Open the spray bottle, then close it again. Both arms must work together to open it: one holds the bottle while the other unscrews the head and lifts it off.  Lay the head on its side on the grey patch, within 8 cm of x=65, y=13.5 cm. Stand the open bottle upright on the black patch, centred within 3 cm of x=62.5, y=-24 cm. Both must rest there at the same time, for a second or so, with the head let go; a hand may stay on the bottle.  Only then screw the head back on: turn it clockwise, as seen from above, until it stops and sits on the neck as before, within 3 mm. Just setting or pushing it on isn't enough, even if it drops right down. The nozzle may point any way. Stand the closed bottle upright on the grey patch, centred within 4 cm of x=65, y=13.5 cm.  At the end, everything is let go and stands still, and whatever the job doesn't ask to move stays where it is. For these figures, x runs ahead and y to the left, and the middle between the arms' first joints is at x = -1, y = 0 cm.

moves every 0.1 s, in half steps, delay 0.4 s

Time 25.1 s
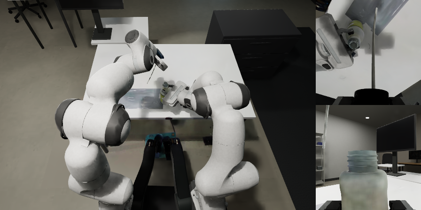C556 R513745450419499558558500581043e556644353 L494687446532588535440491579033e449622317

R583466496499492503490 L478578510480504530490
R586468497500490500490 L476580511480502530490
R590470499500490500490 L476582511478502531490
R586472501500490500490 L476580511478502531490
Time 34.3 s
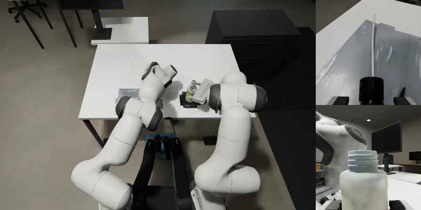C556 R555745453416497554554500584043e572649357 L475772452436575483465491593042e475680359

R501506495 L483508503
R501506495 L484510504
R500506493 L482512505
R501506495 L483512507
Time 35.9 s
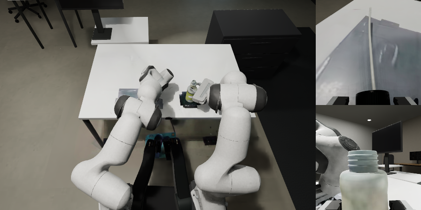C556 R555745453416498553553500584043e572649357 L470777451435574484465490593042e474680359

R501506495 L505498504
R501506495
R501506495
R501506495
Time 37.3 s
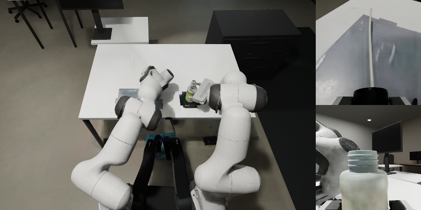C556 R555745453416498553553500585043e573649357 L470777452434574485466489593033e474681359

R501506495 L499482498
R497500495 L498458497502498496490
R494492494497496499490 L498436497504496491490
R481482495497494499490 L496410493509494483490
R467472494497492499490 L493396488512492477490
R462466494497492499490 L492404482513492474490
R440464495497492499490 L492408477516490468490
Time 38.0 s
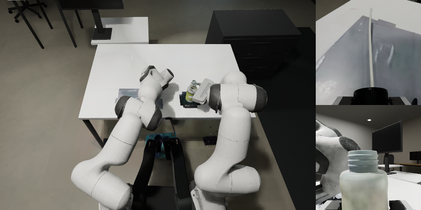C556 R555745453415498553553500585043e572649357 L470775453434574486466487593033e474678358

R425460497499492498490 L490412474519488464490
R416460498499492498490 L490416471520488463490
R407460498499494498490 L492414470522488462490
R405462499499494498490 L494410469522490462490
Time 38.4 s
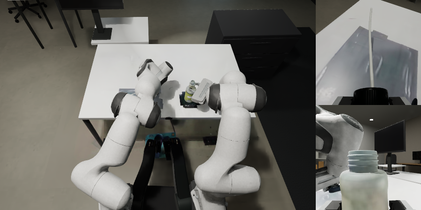C556 R550745452413498550550500587043e571649357 L470758455442581490462483591033e471666355

R405464499 L495410468522490462490
R404466502499498498490 L497410467522490462490
R403466503500498500490 L497410467521490460490
R403466503 L498410469521490460490
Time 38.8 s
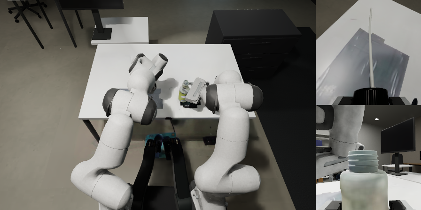C556 R538744452411498545545500589043e567648357 L468746455453588496456480587033e467654350

R404468505500498500490 L499410470522490462490
R404468505502498499490 L499408470524492461490
R405468504502498499490 L502410471522492462490
R405470506502498499490 L501408469522492462490
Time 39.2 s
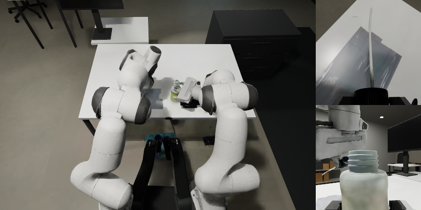C556 R523743452409499541541501591043e563648357 L466732455466594504448478583033e461643343

R403472507502498499490 L500408472523494464490
R403474507501498502490 L498408473523496464490
R401478508501498502490 L498408473523496464490
R402480510501498502490 L497408474523496464490
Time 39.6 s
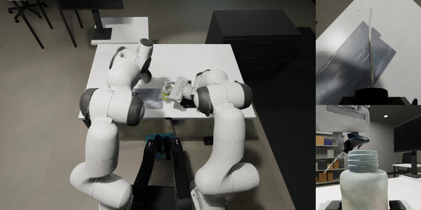C556 R509742451407499538538501593043e558648356 L465718454481597513440478577033e456634335

R402482510500498500490 L498408476524496465490
R401482513500498500490 L498412476527496466490
R401482513500498500490 L498414476527496466490
R401480513499498503490 L498418476525496467490
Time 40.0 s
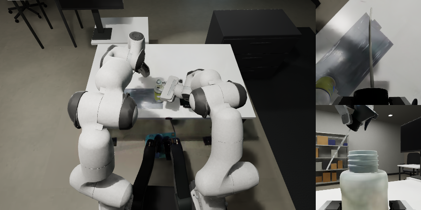C556 R494741451406499534534500594043e553649356 L464704454495597523433480571033e451628328

R401484513499496503490 L498428476527494463490
R401486513 L496436477531492462490
R429486513 L496460477524494470490
R441490513498500501490 L496484477526494469490
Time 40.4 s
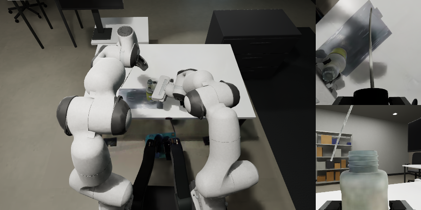C556 R479741451405500531531500595043e548652357 L464691453509594534427483566033e447624320

R452492513 L500498479529492467490
R462496515498500501490 L501512481534490462490
R466500513 L497522479534488462490
R474504510 L493540479531488466490
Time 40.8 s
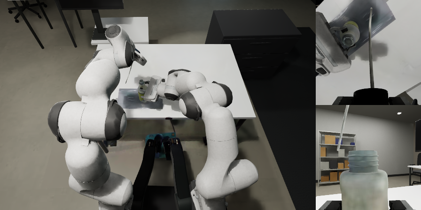C556 R467742450404500527527499596043e543655358 L463683453523586545421489561033e445621315

R481504511 L490552478528488472490
R486504508 L488572479521490484490
R490506506 L487586485514492492490
R490508503 L487586489509494499490
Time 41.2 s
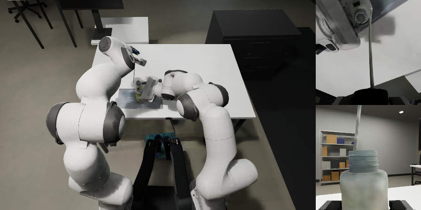C556 R463745451403499526526499597043e542658359 L465686453540569560416500555033e445621314

R492508502 L486592492506494503490
R492508502 L487596494503494505490
R492508502 L488596495503496505490
R492508502 L488576495501496506490
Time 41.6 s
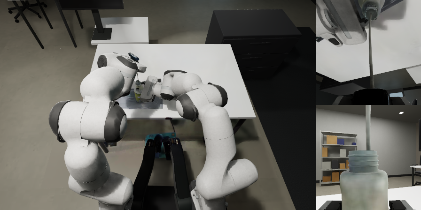C556 R463745452403499526526499597043e541659360 L465696451543562566415503553033e446622317

R492508502 L487566498501496506490
R492508502 L488554500503496505490
R491508501 L489548502503496505490
R493508500 L490544503503496505490
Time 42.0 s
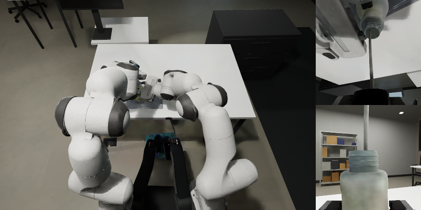C556 R463745452403499526526500597043e541659360 L465711450543561566415503553033e447624322

R493508500 L490538503502496503490
R493506500 L490530503
R493506500 L490526503
R493506500 L492524502
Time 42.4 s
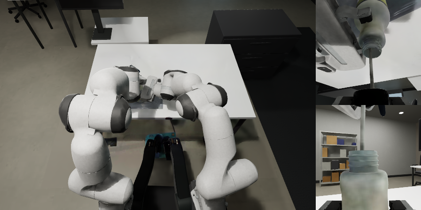C556 R463745452403499526526500597043e541659360 L464717450543561566415503553033e448626325

R493506500 L491524501
R493506500 L491524501
R493506500 L491522501
R493506500 L493516500
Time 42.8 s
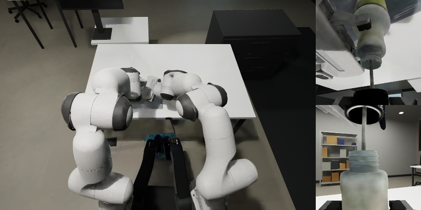C556 R463745452403499526526500597043e541659360 L464721451542561567415502552033e448627328

R493506500 L494510501
R493506500 L494506501
R493506500 L493504500
R493506500 L493506500
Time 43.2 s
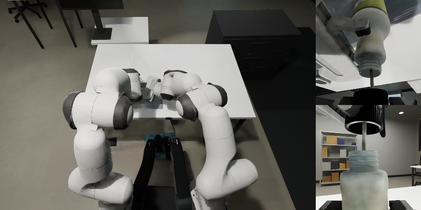C556 R463745452403499526526500597043e541659360 L464723451542562567415502552033e448628329

R493506500 L493506500
R493506500 L495504499
R493506500
R493506500
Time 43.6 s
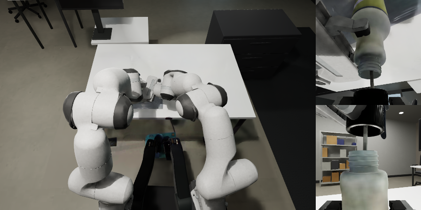C556 R463745452403499526526500597043e541659360 L464724451542561567414502552033e448628329

R493506500
R493506500
R493506500
R493506500
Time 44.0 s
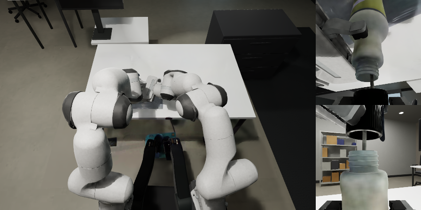C556 R463745452403499526526500597043e541659360 L463724451541561567414501551033e448628330

R493506500
R493506500 L504504500
R493506500 L506508499
R493506500 L506520499
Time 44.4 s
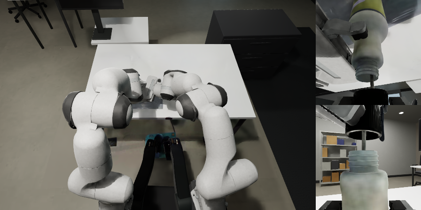C556 R463745452403499526526500597043e541659360 L463724451541561568414501551033e448629330

R493506500 L504530500
R493506500 L503542501
R493506500 L504544502
R493506500 L502544503
R493506500 L498544501
R494506501 L498536501
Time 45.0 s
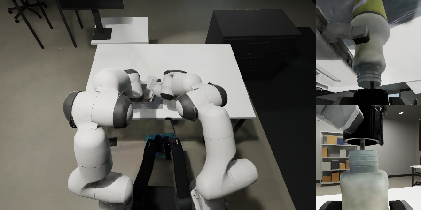C556 R463745452403499526526500597043e541659360 L464727450541561568414501551033e448629331

R494506501 L498524501
R493506500 L498522501500506500490
R493506500 L498522501498510501490
R493506500 L499522498497518499490
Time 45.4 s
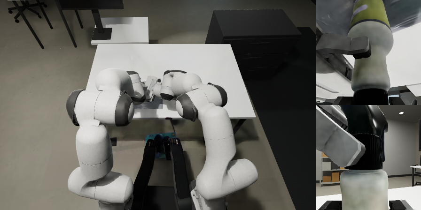C556 R462745452404499526526500596043e541659360 L464732451540561568414500550033e449631333

R493506500 L499522498497526499490
R495506499 L499522498496530498490
R494508497 L498522497495534496490
R493508495 L499522494494536494490
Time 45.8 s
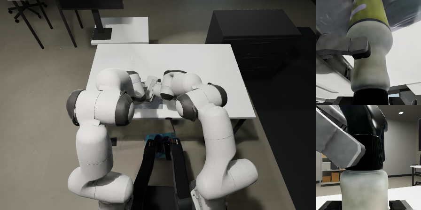C556 R463745452404499526526500596043e541659360 L464732451541561568415499552033e448631334

R494506494 L498520492493540495490
R493506492 L499520491493544495490
R493506492 L499520491492546498490
R493506492 L499520491492550498490
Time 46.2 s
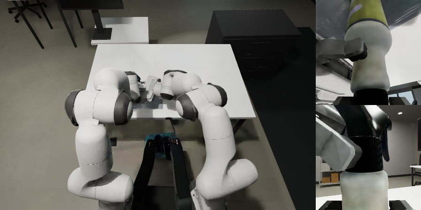C556 R463745453404498527527501596043e541660360 L464732451550561562424497565033e447632334

R493506492 L498518489490552499490
R493506492 L498516489490556499490
R493506492 L498514489490556499490
R493506492 L498512489490558499490
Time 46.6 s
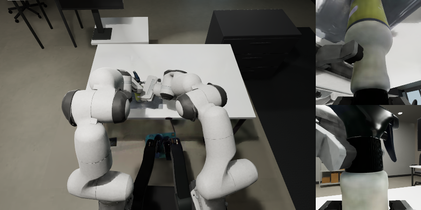C556 R463745453404498527527501596043e541660360 L464732451565560547443496582033e444633336

R493506492 L498510489490558499490
R493506492 L498508489491560501490
R493506492 L498508489492562502490
R493508492 L498508489492562502490
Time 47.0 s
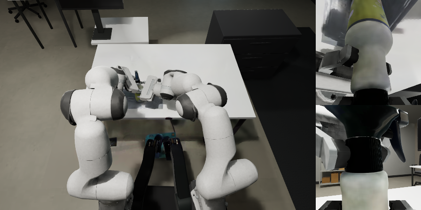C556 R462745453404498527527501596043e541660360 L464732451574561530465497593033e441636340

R493506492 L498508489492562502490
R493508492 L498506489491562501490
R493508492 L498506489491562501490
R493506492 L498506489492558502490
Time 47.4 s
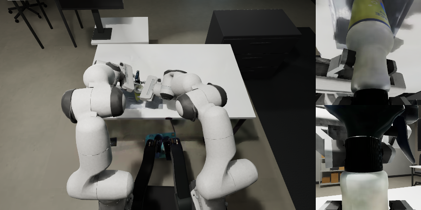C556 R462745453404498527527501596043e541660360 L464732451579561508492497600033e439641345

R493508492 L498506489492552502490
R493508492 L498506489492548502490
R493506492 L497506490492546502490
R493508492 L497506490490544503490
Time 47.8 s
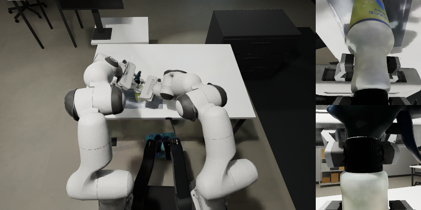C556 R462745453404498527527501596043e541660360 L464732451578561486520497598033e437648351

R493508492 L496508489491546505490
R492508491 L500500500500500500490
R491508489 L500500500500500500490
R490508487
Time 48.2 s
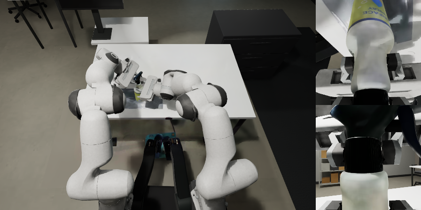C556 R463745454404498527527501596043e541660360 L464732452574561471538497592034e436655356

R489508485 L498500497
R489508485 L498500497
R489508485 L498500497
R489508485 L498500497499498503514
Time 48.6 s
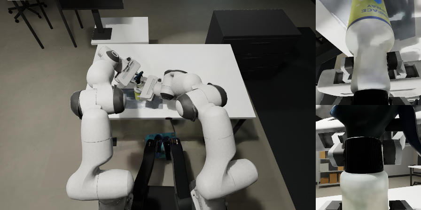C556 R463745454404498528528501596043e541660360 L464732452573560468543497590033e436658358

R489508485 L498500497499498503510
R489506485 L498500497499498503509
R489506485 L499500491
R489506485 L498498488
R489506485 L498498488
R489506485 L498498488
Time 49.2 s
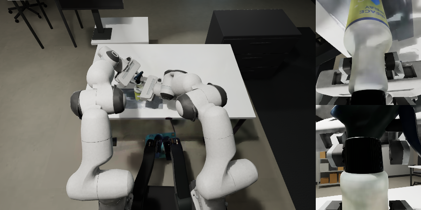C556 R463745454404498528528501596043e541660360 L464732453573561469542496591043e436658358

R489506485 L494498490
R490506487 L491498492
R490506487 L476496502
R490506487 L464496509
R490506487 L446490519497496502500
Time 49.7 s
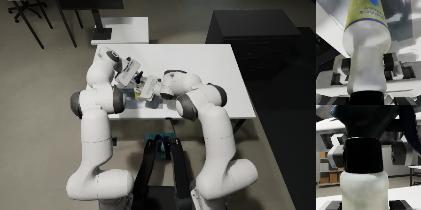C556 R463745454404498528528501596043e541660360 L464732453573561469542496591043e436658358

R490506487 L433484527497490502500
R490506487499500498536 L424478537497484502500
R490504487499500498536 L422476540496478500500
R492502486499500498535 L439478538496480500500
